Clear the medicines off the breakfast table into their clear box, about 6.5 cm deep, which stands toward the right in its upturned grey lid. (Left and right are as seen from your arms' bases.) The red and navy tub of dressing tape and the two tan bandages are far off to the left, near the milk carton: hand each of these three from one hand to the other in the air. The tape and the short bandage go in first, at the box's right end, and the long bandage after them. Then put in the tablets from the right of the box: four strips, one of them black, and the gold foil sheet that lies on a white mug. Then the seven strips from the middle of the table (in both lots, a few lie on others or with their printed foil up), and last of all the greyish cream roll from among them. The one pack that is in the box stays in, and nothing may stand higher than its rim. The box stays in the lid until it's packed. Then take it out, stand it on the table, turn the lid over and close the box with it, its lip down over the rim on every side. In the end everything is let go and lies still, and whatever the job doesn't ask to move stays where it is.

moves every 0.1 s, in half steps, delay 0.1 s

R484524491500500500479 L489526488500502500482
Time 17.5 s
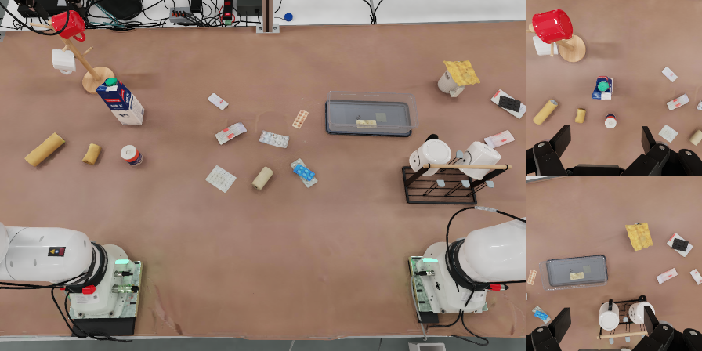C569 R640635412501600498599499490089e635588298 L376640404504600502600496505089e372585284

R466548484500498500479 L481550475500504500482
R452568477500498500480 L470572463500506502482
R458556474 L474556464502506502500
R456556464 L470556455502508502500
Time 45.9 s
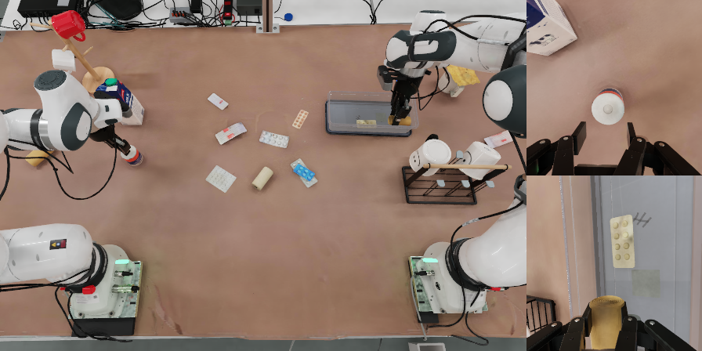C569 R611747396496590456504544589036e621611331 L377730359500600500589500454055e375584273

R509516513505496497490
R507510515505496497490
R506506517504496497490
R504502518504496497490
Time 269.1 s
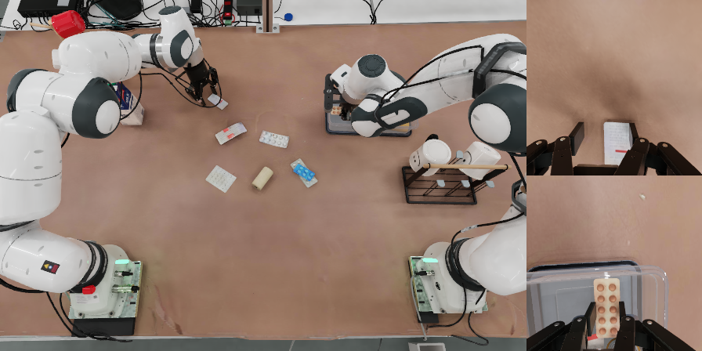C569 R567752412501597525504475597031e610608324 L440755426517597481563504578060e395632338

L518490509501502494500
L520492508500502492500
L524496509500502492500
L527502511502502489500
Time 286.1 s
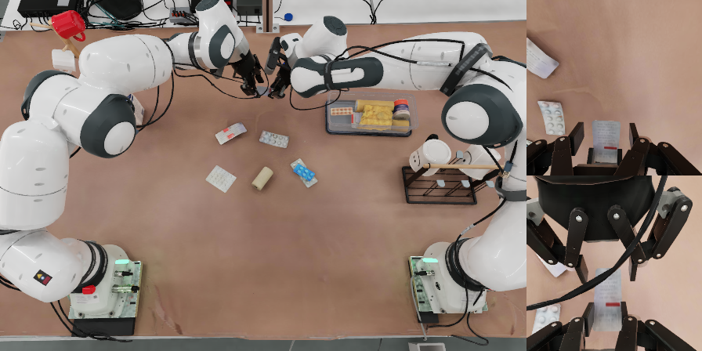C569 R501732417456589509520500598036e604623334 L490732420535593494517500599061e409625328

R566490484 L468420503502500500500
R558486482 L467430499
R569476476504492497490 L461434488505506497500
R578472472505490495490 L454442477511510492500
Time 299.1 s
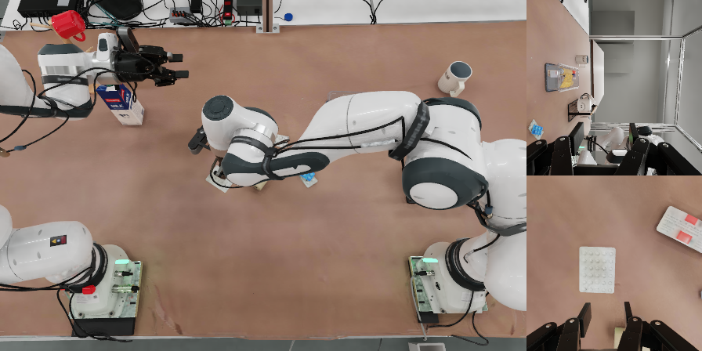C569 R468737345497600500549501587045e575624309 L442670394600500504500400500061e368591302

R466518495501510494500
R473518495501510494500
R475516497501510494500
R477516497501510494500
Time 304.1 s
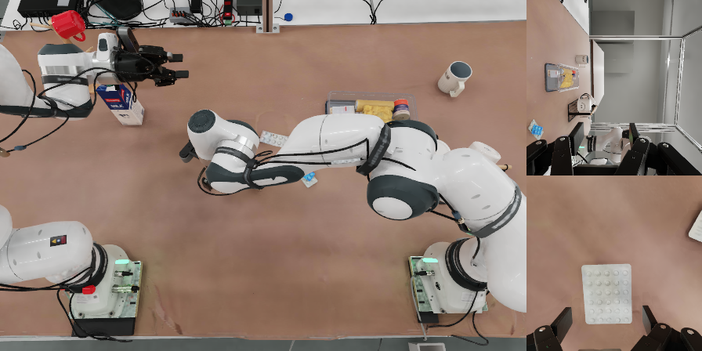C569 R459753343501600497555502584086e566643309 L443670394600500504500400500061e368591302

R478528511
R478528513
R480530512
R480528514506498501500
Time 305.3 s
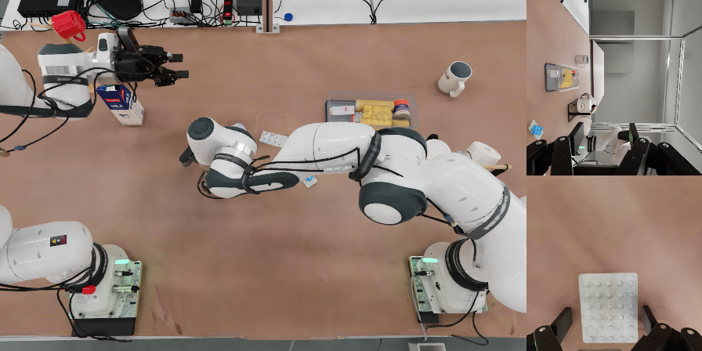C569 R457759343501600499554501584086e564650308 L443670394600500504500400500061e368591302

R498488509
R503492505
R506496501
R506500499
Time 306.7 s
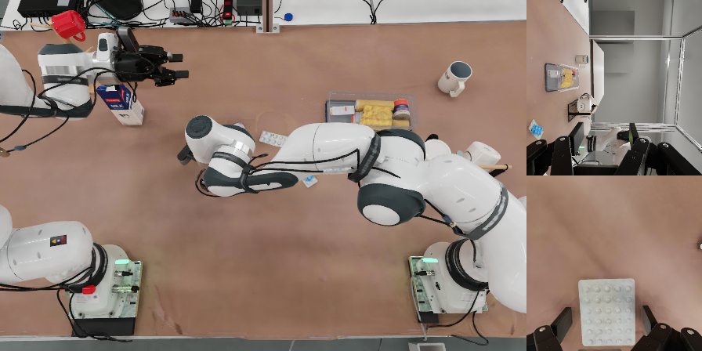C569 R456758344500600500554500584086e563651307 L443670394600500504500400500061e368591302

hold
hold
R500496500
R500496500
R500496498500500500460
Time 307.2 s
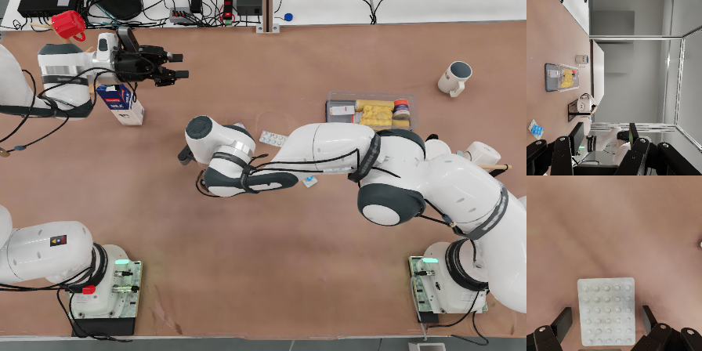C569 R457758344501600500555500584086e563651307 L443670394600500504500400500061e368591302

R500496498500500500460
R500498498500500500460
R500500498500500500460
R500502498500500500460
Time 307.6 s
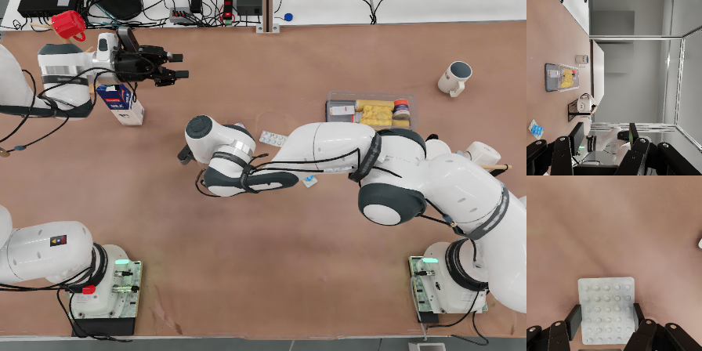C569 R457758344501600500555500584066e563650307 L443670394600500504500400500061e368591302

R500502500500500500460
R498502500500500500460
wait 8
R498470502
R500440502
R528418517498496500490
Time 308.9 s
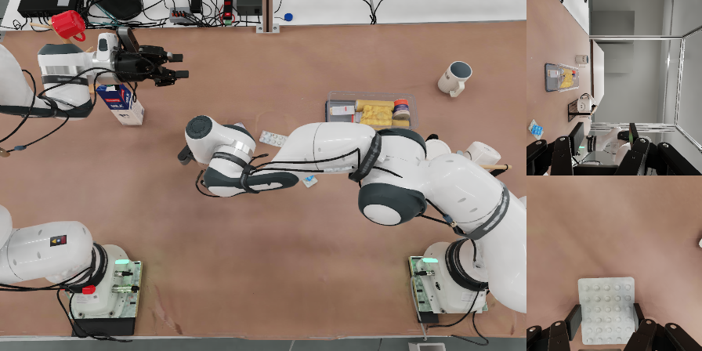C569 R457757344500600500555500584066e564649308 L443670394600500504500400500061e368591302

R559404529498492500490
R589424537496488499490
R610448539495484497490
R614470536496484499490
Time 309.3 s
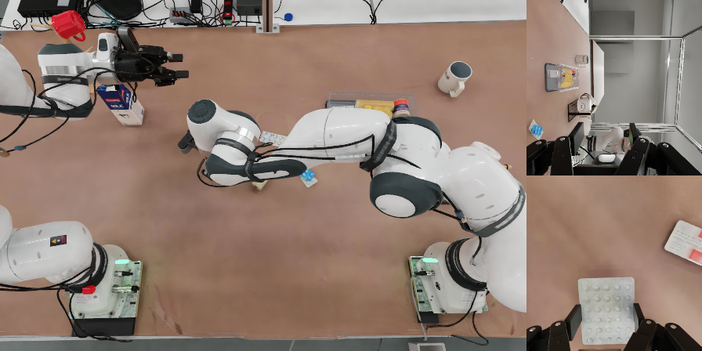C569 R461745350499600500553500585066e568640310 L443670394600500504500400500061e368591302

R592488520496486499490
R587492517496486501490
R586490519496484501490
R589484527496484503490
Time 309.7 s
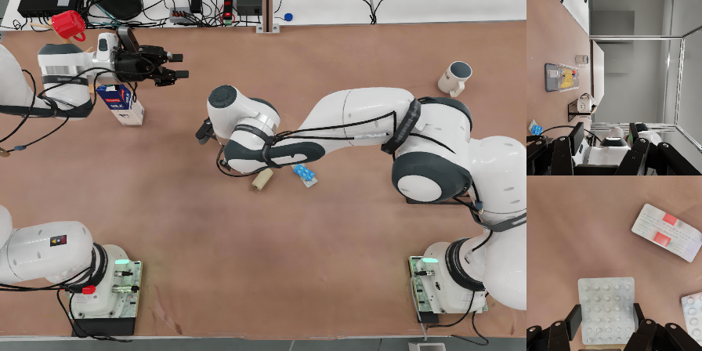C569 R474743356501600500549500587066e575629313 L443670394600500504500400500061e368591302

R576484521496486503490
R579480525495488503490
R583480526495486503490
R588480529495486503490
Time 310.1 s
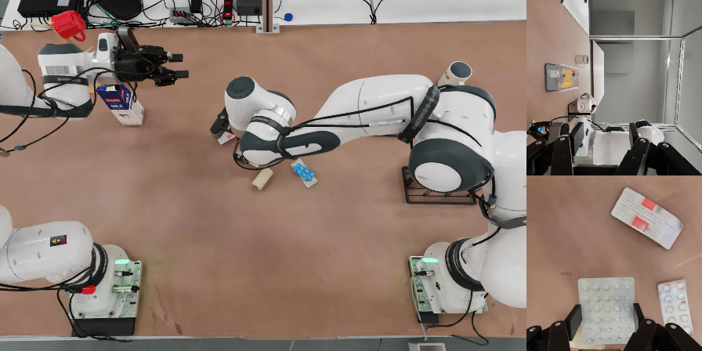C569 R485741361501600499544500590066e581622315 L443670394600500504500400500061e368591302

R574482522495488503490
R576480523495488505490
R576480523493488506490
R583480528493488506490
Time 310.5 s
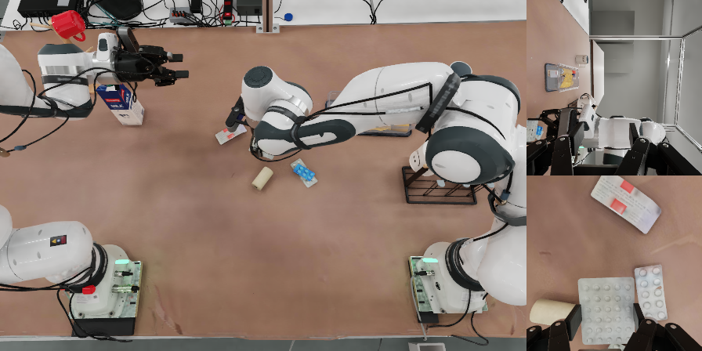C569 R495740367502600499539500592066e587617317 L443670394600500504500400500061e368591302

R570482520493490506490
R572480522493490506490
R574478522493490507490
R579478527493488507490
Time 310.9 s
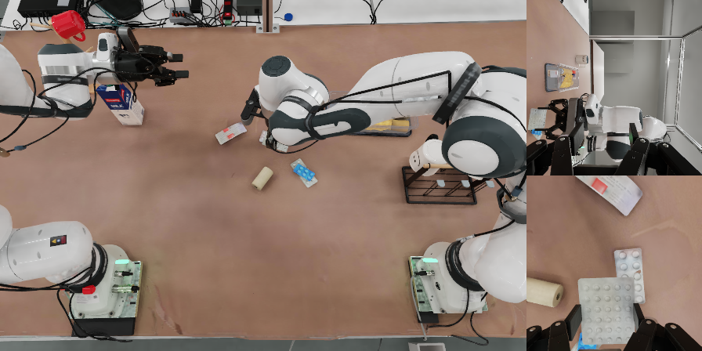C569 R507738373503600498533501594066e593613318 L443670394600500504500400500061e368591302

R568480521493490507490
R570480522493490507490
R572478524493490507490
R577478529493490507490
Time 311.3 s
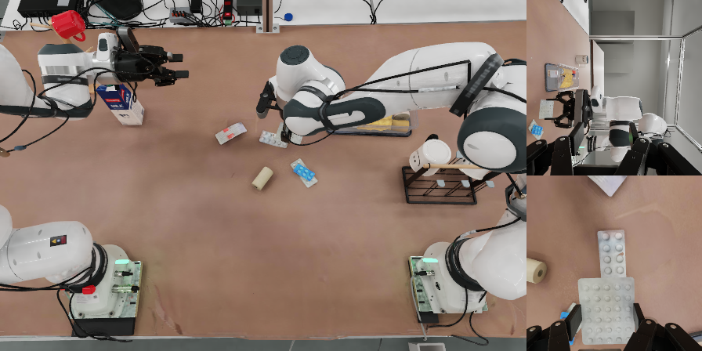C569 R518736379503600497528502596066e599609318 L443670394600500504500400500061e368591302

R564480524495492507490
R566478523495490507490
R568478525495490507490
R575478527493488507490
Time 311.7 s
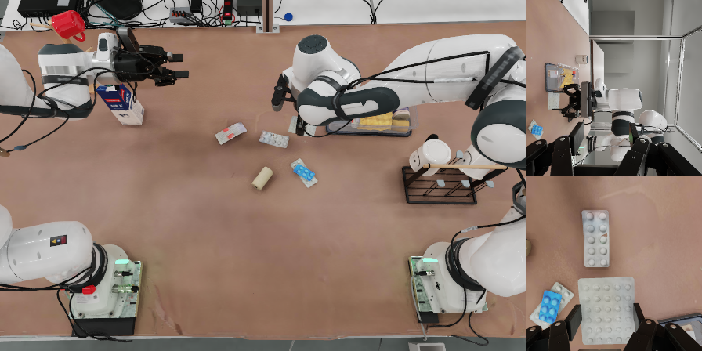C569 R529734384503600496524503597066e604606319 L443670394600500504500400500061e368591302

R564480522493492507490
R568478525493492507490
R570478524493490507490
R577476529493488507490
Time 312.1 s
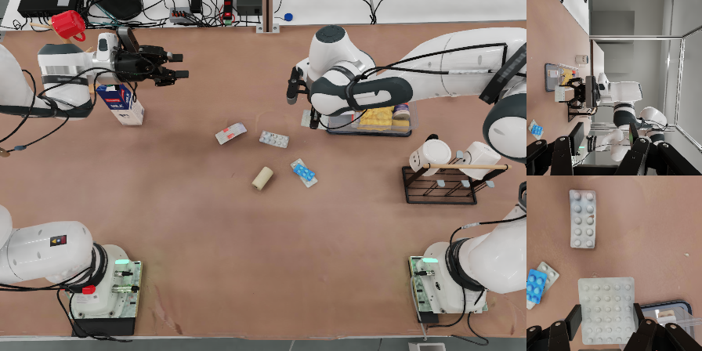C569 R538733389503600495520504598066e608605319 L443670394600500504500400500061e368591302

R561478520493492507490
R565476519493492506490
R568476521493490506490
R565476519493490506490
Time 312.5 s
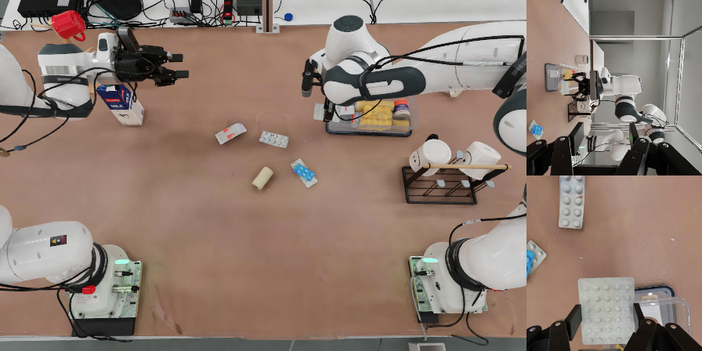C569 R549731396502600494514505599066e613603319 L443670394600500504500400500061e368591302

R573476526495490507490
R579476529495490507490
R559480517495492505490
R552484514495494505490
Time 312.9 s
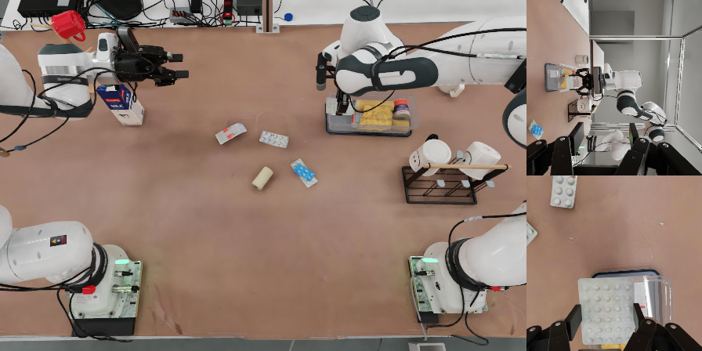C569 R560729401502600494509506599066e617602320 L443670394600500504500400500061e368591302

R545490511495494505490
R538506508495494505490
R536522507495496505490
R523540503495496507490
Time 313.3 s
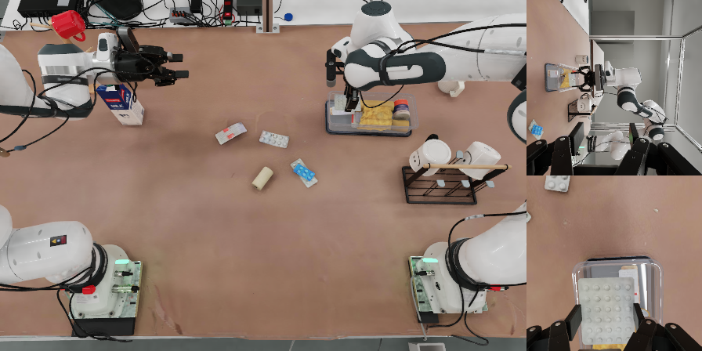C569 R567729404503600493506507600066e619602320 L443670394600500504500400500061e368591302

R509556502495498507490
R493566506498498509490
R487568507497500507490
R488552511499500506490
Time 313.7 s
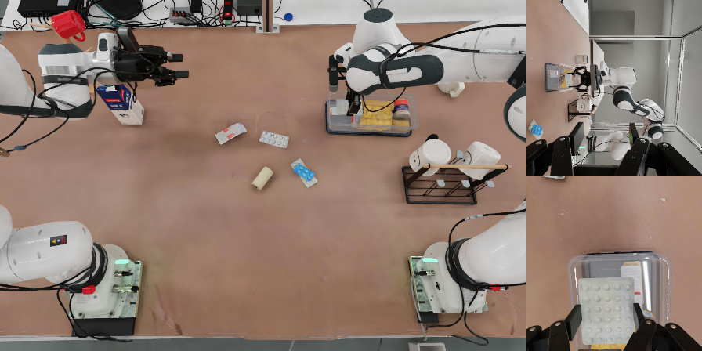C569 R568736403503600492505508600066e619604323 L443670394600500504500400500061e368591302

R490544512
R491536514
R491532516
R493526518
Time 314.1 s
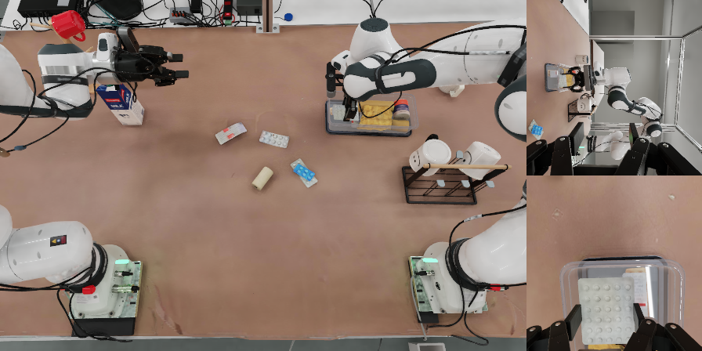C569 R567742402501600490505509599066e618606326 L443670394600500504500400500061e368591302

R497526517
R498524519
R500524520
R500526520
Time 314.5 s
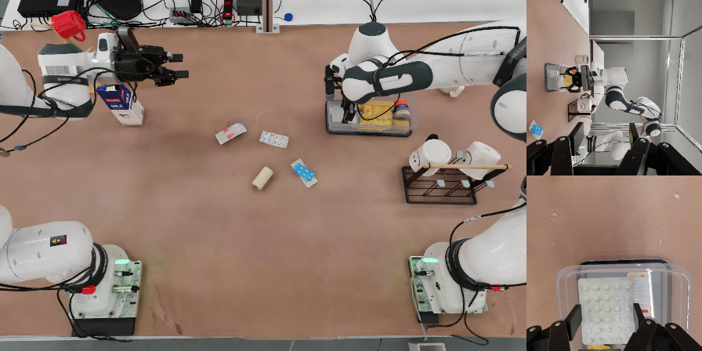C569 R566746402500600490505510599066e618608327 L443670394600500504500400500061e368591302

R500526520
R500520520
R500514520
R500510520
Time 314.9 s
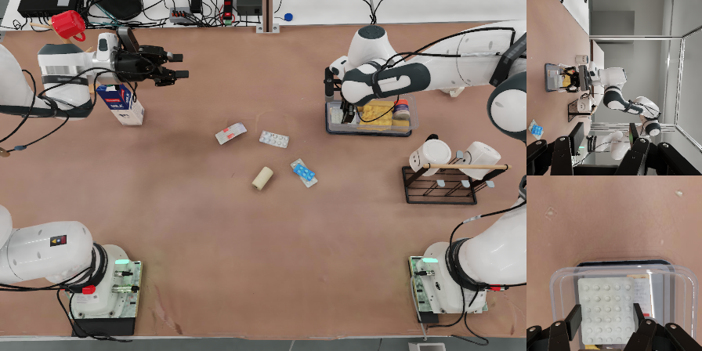C569 R566748402500600490505510599066e617609328 L443670394600500504500400500061e368591302

R500508520
R500506518
R498506513
R498504509
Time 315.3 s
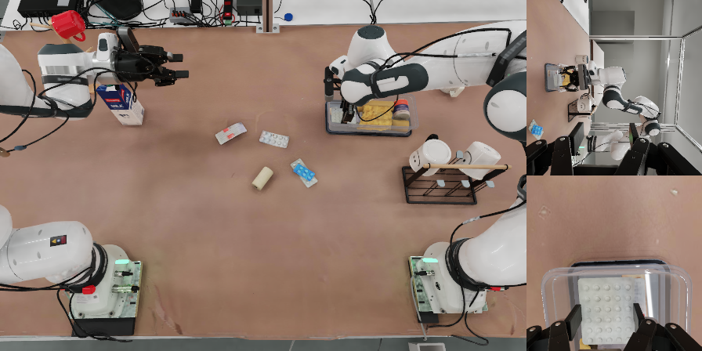C569 R567749403501600491506509599066e616610329 L443670394600500504500400500061e368591302

R498500502
hold
hold
hold
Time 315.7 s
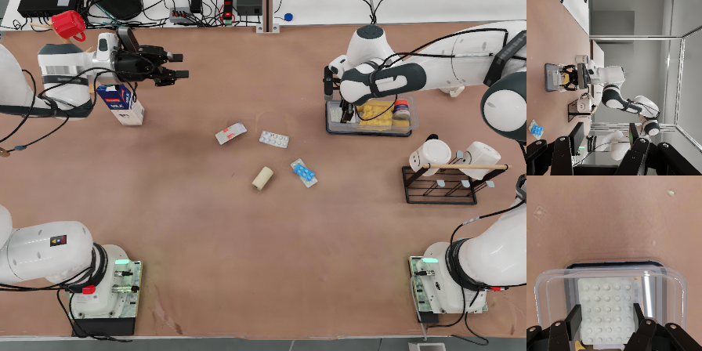C569 R566749404501600492505508600066e616611329 L443670394600500504500400500061e368591302

R502498498
R502498498
R502498498
R499498496
R499498496
R499498496
R499498496
R499498496
R499498496
R502498498
R502498498
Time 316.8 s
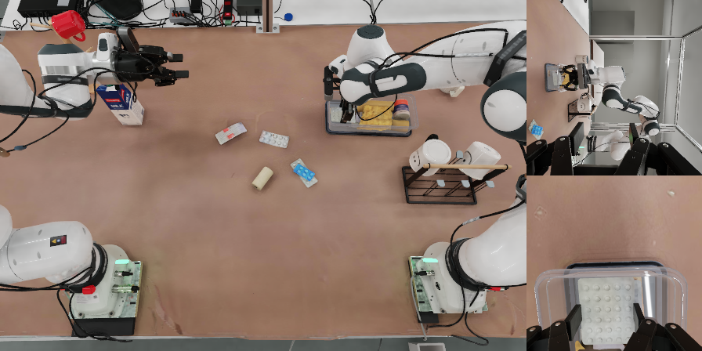C569 R566749404500600492505508600066e616611329 L443670394600500504500400500061e368591302

hold
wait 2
R502498498500500500514
R502498498500500500507
R502498498500500500507
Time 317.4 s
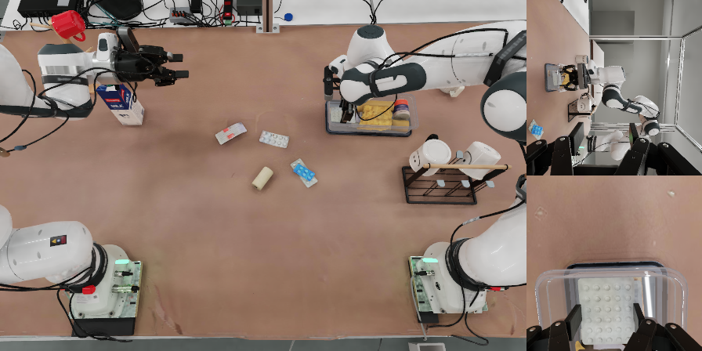C569 R566749404500600491505509599066e616611329 L443670394600500504500400500061e368591302

hold
hold
hold
hold
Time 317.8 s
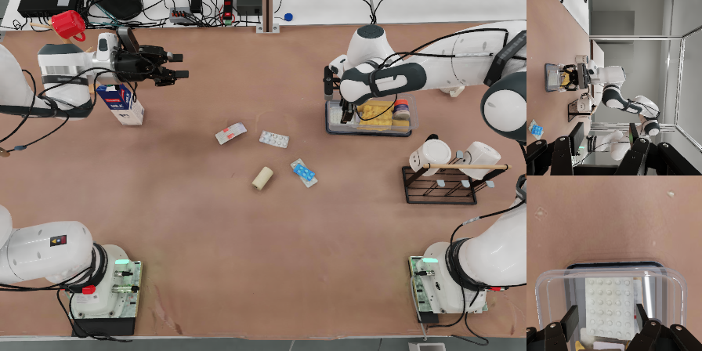C569 R566749404500600492505508600073e616610329 L443670394600500504500400500061e368591302

hold
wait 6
R504462499
R508422500
R487394488
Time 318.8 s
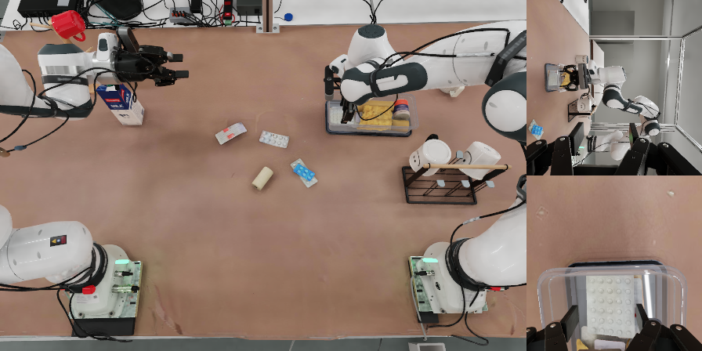C569 R567748404500600492505508600073e616609328 L443670394600500504500400500061e368591302

R466380474500504498500
R439404463502506498500
R422436457502510498500
R413464457503514495500
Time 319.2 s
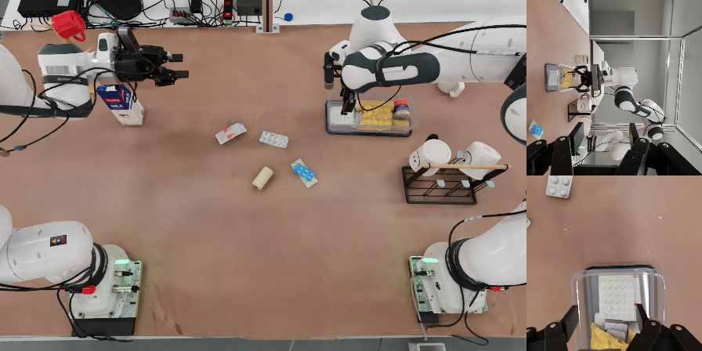C569 R561731403499600493505507600073e617603321 L443670394600500504500400500061e368591302

R434486467501512496500
R433502471501512496500
R432508475501514496500
R419512476504514497500
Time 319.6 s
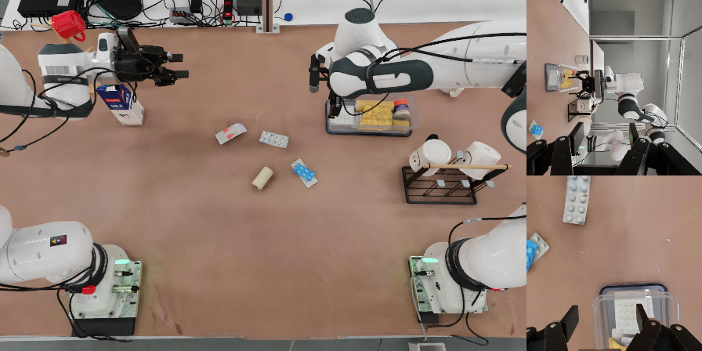C569 R550728396499600494509506599073e614601318 L443670394600500504500400500061e368591302

R429512484504512497500
R422520487504512497500
R414526491505512497500
R405534493505514497500
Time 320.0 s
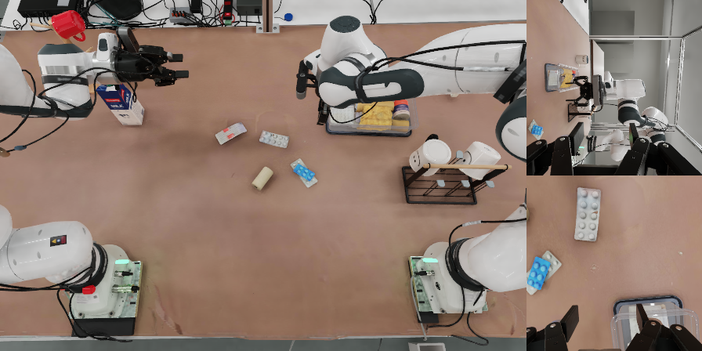C569 R542728391499600494513506599073e611601316 L443670394600500504500400500061e368591302

R418534500505510497500
R417536503505510497500
R415538505507510494500
R409538504509512494500
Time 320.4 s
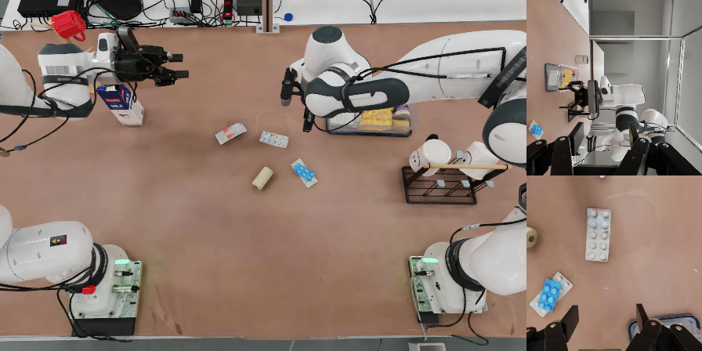C569 R530731385498600494518506598073e606604317 L443670394600500504500400500061e368591302

R420534506509510494500
R424534507509510496500
R435530513507508496500
R444528518509508494500
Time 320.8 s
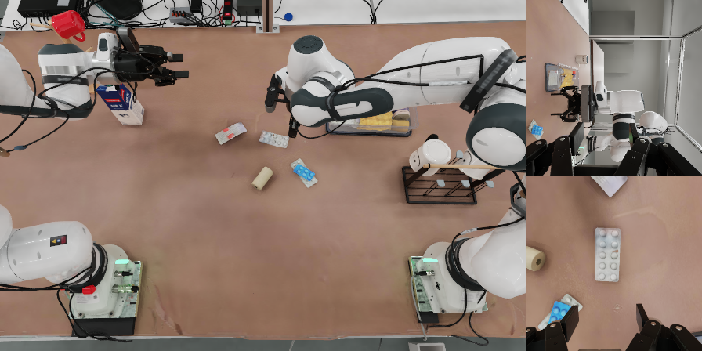C569 R519734381498600495521505598073e601608318 L443670394600500504500400500061e368591302

R451526518509508494500
R457526519509508494500
R463524518507506494500
R468524521507506494500
